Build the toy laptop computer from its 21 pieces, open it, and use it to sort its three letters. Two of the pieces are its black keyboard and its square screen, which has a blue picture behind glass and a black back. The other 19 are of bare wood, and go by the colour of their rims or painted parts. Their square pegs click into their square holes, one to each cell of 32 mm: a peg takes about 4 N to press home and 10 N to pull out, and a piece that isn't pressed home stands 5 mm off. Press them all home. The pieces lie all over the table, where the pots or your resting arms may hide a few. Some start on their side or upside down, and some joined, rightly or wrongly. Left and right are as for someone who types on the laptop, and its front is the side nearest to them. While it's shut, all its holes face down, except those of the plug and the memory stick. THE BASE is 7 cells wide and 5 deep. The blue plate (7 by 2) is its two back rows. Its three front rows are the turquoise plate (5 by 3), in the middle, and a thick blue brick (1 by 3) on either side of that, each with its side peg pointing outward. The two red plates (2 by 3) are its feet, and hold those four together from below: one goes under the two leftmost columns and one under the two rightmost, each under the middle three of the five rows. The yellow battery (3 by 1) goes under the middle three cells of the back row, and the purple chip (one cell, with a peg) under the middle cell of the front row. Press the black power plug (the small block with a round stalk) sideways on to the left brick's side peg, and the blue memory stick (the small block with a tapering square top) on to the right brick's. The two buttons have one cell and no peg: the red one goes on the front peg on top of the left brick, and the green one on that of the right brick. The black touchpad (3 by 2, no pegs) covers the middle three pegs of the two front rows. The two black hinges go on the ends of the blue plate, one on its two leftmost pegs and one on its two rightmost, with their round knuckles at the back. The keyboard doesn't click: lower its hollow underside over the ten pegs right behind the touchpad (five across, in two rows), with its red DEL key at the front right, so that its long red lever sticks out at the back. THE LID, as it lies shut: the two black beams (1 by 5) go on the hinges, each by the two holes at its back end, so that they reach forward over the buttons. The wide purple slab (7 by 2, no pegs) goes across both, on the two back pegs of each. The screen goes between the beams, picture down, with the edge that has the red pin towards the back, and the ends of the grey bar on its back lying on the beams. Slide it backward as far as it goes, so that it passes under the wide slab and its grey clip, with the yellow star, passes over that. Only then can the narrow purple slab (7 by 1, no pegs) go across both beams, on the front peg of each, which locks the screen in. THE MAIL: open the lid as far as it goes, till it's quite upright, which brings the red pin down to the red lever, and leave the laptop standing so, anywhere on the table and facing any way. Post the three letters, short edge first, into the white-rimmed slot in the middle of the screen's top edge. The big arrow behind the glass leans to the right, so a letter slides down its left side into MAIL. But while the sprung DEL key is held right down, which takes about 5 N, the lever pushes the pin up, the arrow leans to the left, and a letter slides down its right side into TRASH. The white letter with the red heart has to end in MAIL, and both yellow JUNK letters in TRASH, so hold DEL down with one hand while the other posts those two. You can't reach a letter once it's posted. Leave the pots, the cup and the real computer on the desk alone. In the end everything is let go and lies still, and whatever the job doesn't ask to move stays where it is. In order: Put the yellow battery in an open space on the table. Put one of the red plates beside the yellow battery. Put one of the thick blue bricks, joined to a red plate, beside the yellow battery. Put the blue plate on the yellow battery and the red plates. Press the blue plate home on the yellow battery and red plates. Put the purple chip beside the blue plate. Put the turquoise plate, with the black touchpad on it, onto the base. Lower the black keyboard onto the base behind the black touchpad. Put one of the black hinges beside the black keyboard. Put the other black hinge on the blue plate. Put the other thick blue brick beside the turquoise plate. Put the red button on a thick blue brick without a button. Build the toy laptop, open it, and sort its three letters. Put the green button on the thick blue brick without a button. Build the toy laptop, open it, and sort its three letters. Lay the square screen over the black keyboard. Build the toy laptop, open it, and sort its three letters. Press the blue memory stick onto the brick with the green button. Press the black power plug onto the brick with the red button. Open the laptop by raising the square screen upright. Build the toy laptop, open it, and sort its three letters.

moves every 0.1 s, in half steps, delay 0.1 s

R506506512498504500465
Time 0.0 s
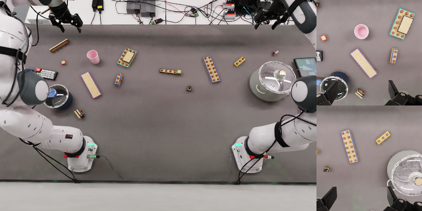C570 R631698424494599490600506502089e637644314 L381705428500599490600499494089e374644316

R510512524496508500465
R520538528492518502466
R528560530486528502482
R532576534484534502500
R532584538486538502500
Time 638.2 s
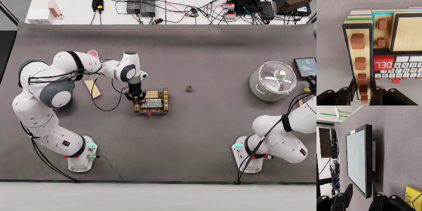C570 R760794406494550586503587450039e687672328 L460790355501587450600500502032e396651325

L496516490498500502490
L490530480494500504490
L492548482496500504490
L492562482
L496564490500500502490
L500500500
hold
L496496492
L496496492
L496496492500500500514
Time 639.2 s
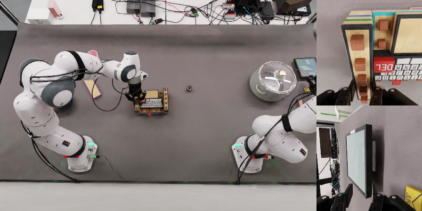C570 R760794406494550586503587450039e687672328 L460791355501586449600500502032e396652326

L496496492500500500513
L496496492500500500513
L496496492500500500507
L498496490
L498496490
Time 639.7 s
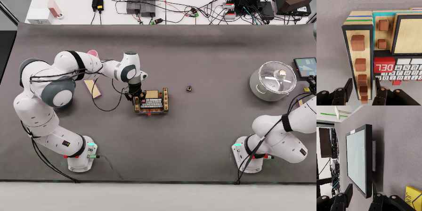C570 R760794406494550586503587450039e687672328 L460791355501586449600500502045e396651325

L498496492
L498494492
L498494494
L498494494
L498494494
L504470514506500498500
L510446534510498494500
L492424538512496496540
L468406538510494498540
L436410528506492504540
L414422522504490506528
L410442514502490506515
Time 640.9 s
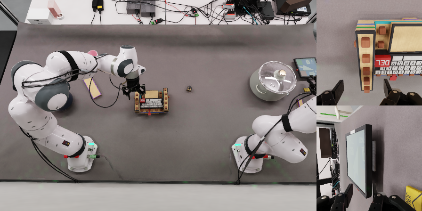C570 R760794406494550586503587450039e687672328 L456779362503588453600500506087e392648320

L404460514504488506500
L402470518504486506500
L402476524506486506500
L400478530506486504500
L400478532508486504500
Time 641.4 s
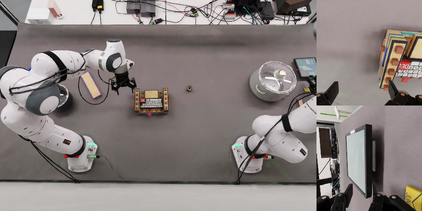C570 R760794406494550586503587450039e687672328 L441776368504589455599502515089e386645315

L400480534508486504500
L426482520506490502500
L428484522506490502500
L424488526508490504500
L414490534510488504500
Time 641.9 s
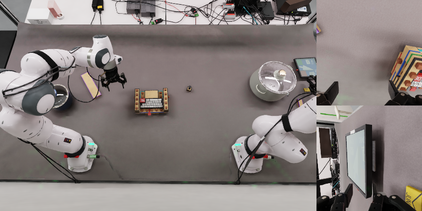C570 R760794406494550586503587450039e687672328 L427774375507591458597504523089e382644313

L430490526508490502500
L426492530510490502500
L424496532510490502500
L416498538512488502500
L430496530510490502500
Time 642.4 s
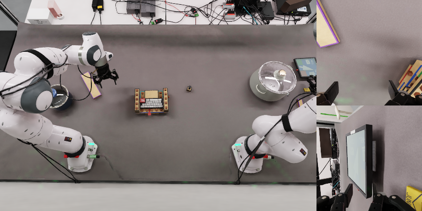C570 R760794407494550586503587450039e687672328 L413775381508592461595504530089e380643313

L428498532510488502500
L424502534510488502500
L416504540510488502500
L430504532508490502500
L428510532508490502500
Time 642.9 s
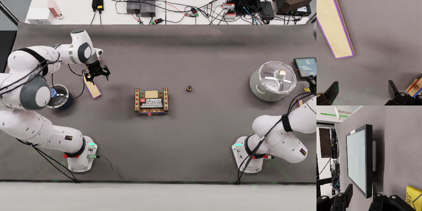C570 R760794407494550586503587450039e687672328 L400775388511593465592504538089e377643314

L426518536508490502500
L418524542508488504500
L432524534506490502500
L430534532504490502500
L428542532502490502500
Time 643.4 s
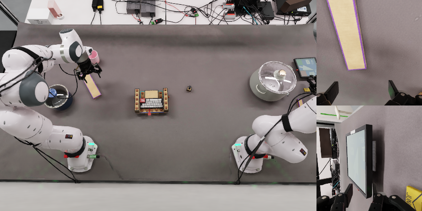C570 R760794407494550586503587450039e687672328 L387778393512594469589503545089e374644316

L424548532502490502500
L438540530500492502500
L446540530502494502500
L456536530504494502500
L462534528504496502500
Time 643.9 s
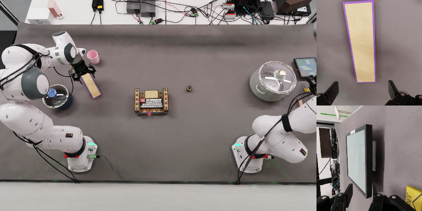C570 R760794406494550586503587450039e687672328 L376785396513595471586503550089e372646321

L464530524504496502500
L468524522
L474520524506498500500
L478518528506498500500
L482516528508498500500
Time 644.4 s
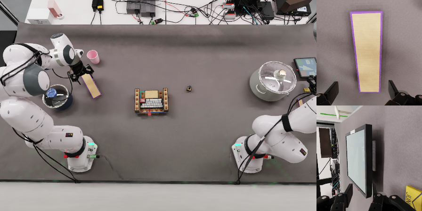C570 R760794406494550586503587450039e687672328 L372789397513595473585503552089e371647324

L484516528508498500500
L488512524506498500500
L492508524506498500500
L494506524506498498500
L494504522
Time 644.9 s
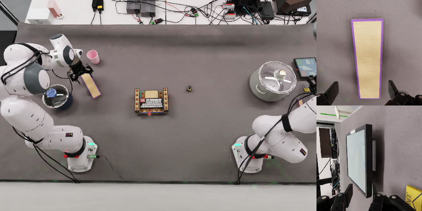C570 R760794406494550586503587450039e687672328 L371791400513596475585502553089e371648325

L496504518
L496504516
L498504516
L498504516
L498504516
L498504514
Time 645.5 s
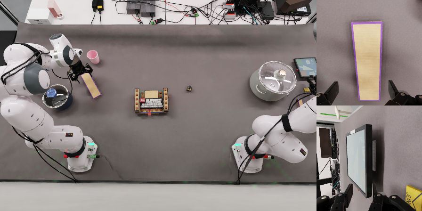C570 R760794406494550586503587450039e687672328 L370791401513596477585502553089e371648326

L502504510
L504504506
L506502502
L506500500
hold
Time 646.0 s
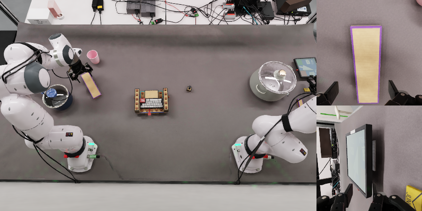C570 R760794406494550586503587450039e687672328 L370792402514596477585500553089e370649327

hold
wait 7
L502512488498500502500
L502528476494500500500
L504538474
L506546476
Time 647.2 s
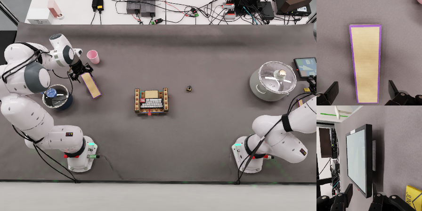C570 R760794406494550586503587450039e687672328 L370793401514596476585501553089e370649328

L506550482
L508548484
L508546486
L508544486
L508542486500500502500
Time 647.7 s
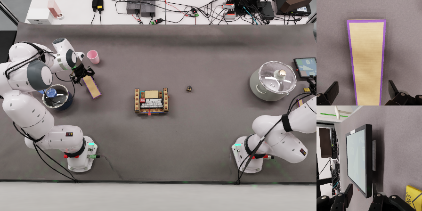C570 R760794406494550586503587450039e687672328 L371800399514596475584502554089e370651331

L506538488
L506532488
L506528490502500500500
L506526490
L506524490
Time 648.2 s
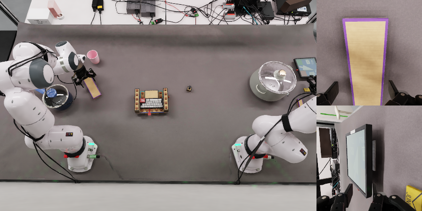C570 R760794406494550586503587450039e687672328 L372804399514596476584501554089e371653334

L506522492
L506520494502502500500
L504516496
L504514496
L504512494
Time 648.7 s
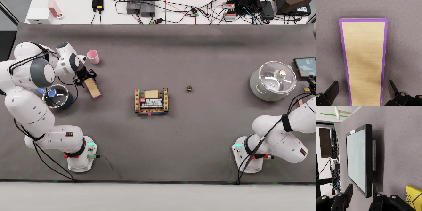C570 R760794406494550586503587450039e687672328 L372806399514596477584501554089e371654335

L504510494
L504510494
L504510494
L504510494
L504510494
L502510494
L502508494
L502504494
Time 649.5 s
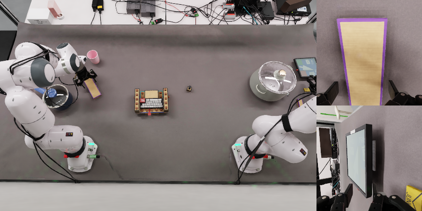C570 R760794406494550586503587450039e687672328 L372807399514596477584501554089e371654335

L502500496
hold
hold
hold
hold
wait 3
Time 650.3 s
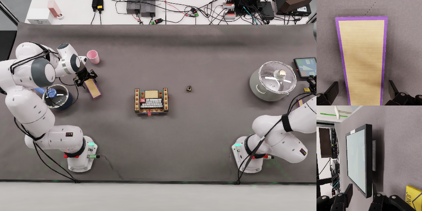C570 R760794406494550586503587450039e687672328 L373808399514596477585501553089e371654336

hold
L498498498
L498498498
L498498500502500502460
L498496500502500502460
L498496498502500502460
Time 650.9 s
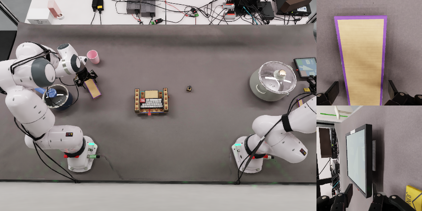C570 R760794406494550586503587450039e687672328 L373808399514596477585500553069e371654336

L496496498500500500460
L496496498500500500460
L496496498500500500460
L496496498500500500460
L496496498
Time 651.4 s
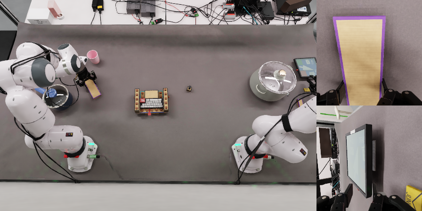C570 R760794406494550586503587450039e687672328 L373808399514596478585500553064e371654335

L496496498
L496496498
L496496498
L498496498
L498496498
L500464510506500502490
L500434522510500502490
L508404514512500502490
L516384498510500500490
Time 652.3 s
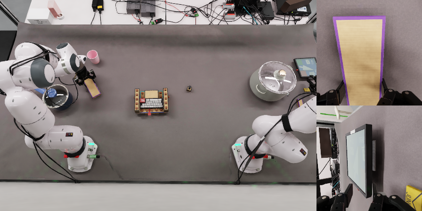C570 R760794406494550586503587450039e687672328 L372803402514597481585498553064e371652331

L538382464502496500490
L556388438496492502490
L572410430494486502490
L580428434494482504490
L578446440496480504490
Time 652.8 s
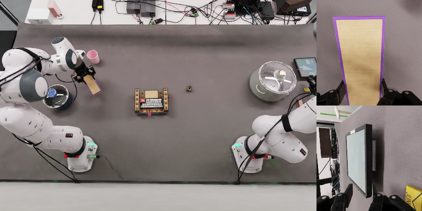C570 R760794406494550586503587450039e687672328 L381785395515597483582497556064e373644315

L580456448496478504490
L584460454498476502490
L584460458498474502490
L588460462498474502490
L588460462498474504490
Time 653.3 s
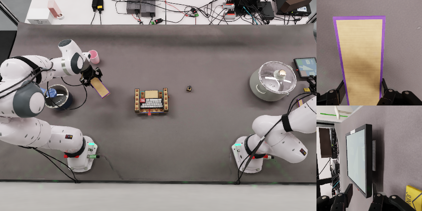C570 R760794406494550586503587450039e687672328 L397780387516597484574499567064e375641303

L588462464500474504490
L590464464500472502490
L590466464500472502490
L590468466500472502490
L590470468500472502490
